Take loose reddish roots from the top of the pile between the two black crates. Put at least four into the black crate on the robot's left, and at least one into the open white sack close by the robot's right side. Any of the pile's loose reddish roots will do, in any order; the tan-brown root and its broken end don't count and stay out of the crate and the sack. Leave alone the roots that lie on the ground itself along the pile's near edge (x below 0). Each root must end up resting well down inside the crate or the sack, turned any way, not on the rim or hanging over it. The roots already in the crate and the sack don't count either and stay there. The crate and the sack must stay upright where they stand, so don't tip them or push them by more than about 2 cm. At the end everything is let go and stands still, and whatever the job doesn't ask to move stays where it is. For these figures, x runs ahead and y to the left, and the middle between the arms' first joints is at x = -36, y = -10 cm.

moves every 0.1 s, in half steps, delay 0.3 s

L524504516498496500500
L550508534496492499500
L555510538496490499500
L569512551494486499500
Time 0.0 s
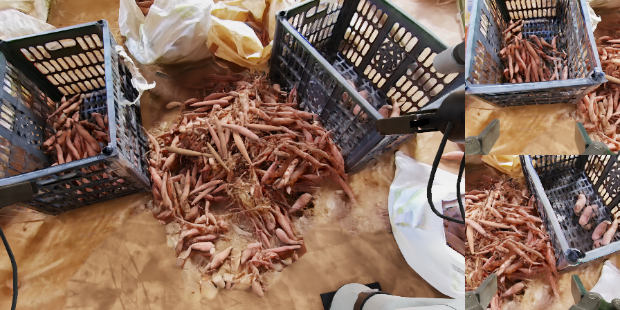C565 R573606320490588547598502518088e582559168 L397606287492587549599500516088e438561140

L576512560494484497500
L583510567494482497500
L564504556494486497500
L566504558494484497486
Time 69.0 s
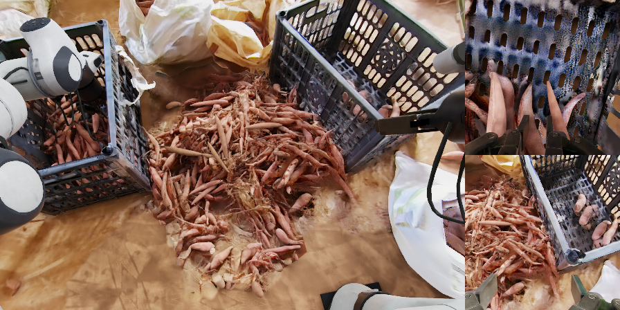C565 R573606320490588547598502518088e582559168 L381687382502600500591498542024e404578272

L499520506
L501520506
L501518506
L501484506
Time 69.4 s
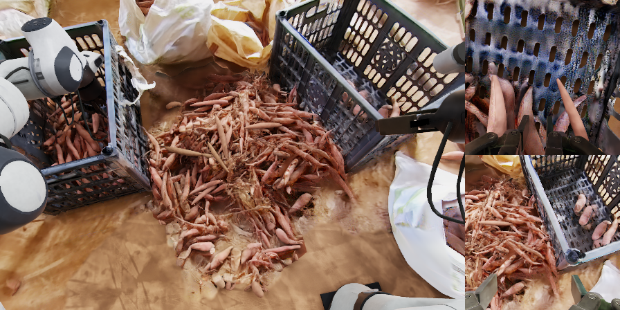C565 R573606320490588547598502518088e582559168 L381688383502600500591498542024e404579273

L503448505
L503400496
L502362486
L503332464496498501514
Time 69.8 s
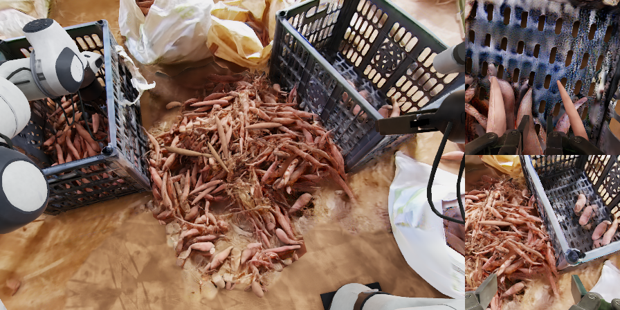C565 R573606320490588547598502518088e582559168 L381688384501600501591499542024e404579273

L506362458494498499514
L510360447494498499512
L515364440494498497500
L518356432494498497500
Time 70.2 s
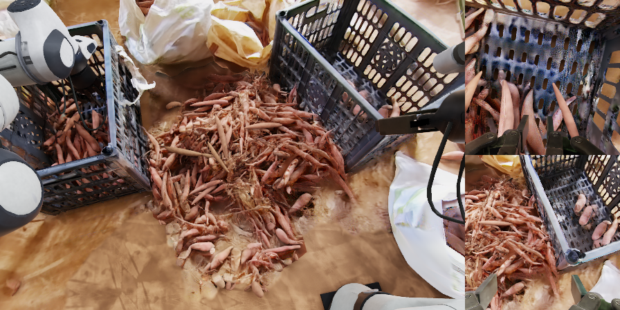C565 R573606320490588547598502518088e582559168 L380673386500600503591499542031e405574271

L521342424495498495500
L522378433495498495500
L524376431495498495500
L537378427495500493500
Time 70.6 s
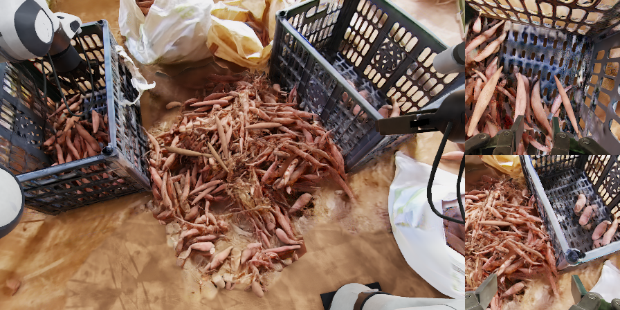C565 R573606320490588547598502518088e582559168 L380654383498600503591501542037e407566266

L550368423493500491500
L579366417496502489500
L569398427496502489500
L586406426498504490500
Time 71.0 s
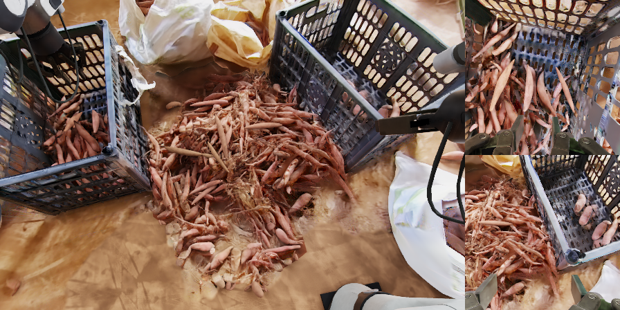C565 R573606320490588547598502518088e582559168 L381636379497600503591501542037e409558260

L592436427496504489500
L604452426496504489500
L610462425496504489500
L587472434495502491500
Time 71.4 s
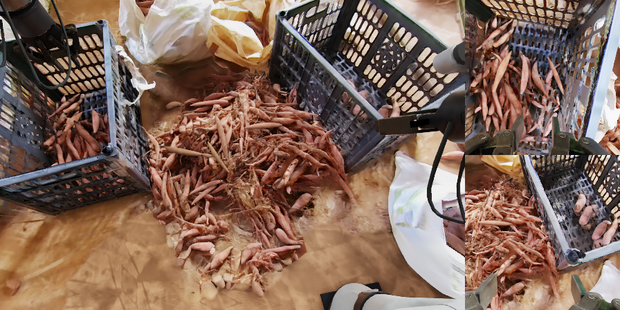C565 R573606320490588547598502518088e582559168 L390620374500600504592499540037e412551254

L585480434497502491500
L588488436497502491500
L599494436499504490500
L583494444499502492500
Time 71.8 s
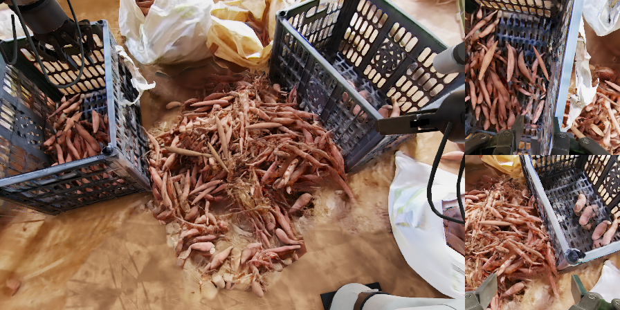C565 R573606320490588547598502518088e582559168 L402616370502600504593496538037e416547249

L585498444499502492500
L587502442499502492500
L596506441501504490500
L577504445501502492500
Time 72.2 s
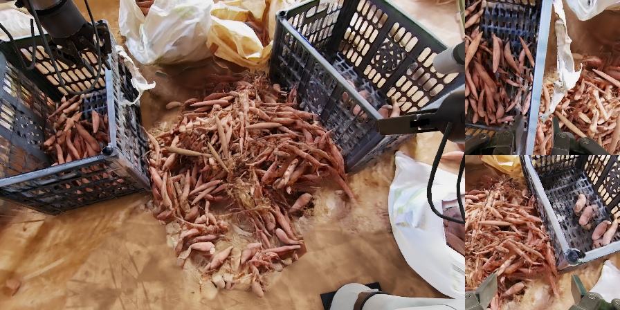C565 R573606320490588547598502518088e582559168 L414616366505600503593494535037e419544245

L577510443501502492500
L580514441501502492500
L588520438501504492500
L571516442501502492500
